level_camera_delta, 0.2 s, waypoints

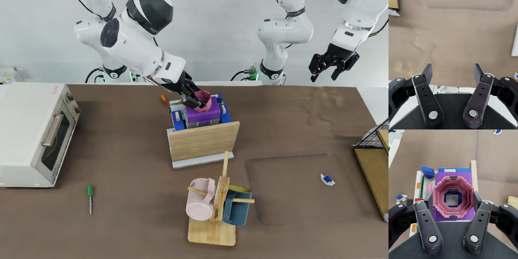R 32 584 544, 63 76 13, 21 0 -98, 62. L 457 568 629, 0 100 0, -99 0 -12, 71. Camera 884, 2 81 58, 100 -2 0

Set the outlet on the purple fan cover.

R499504499500500500460 L500500500500500500499
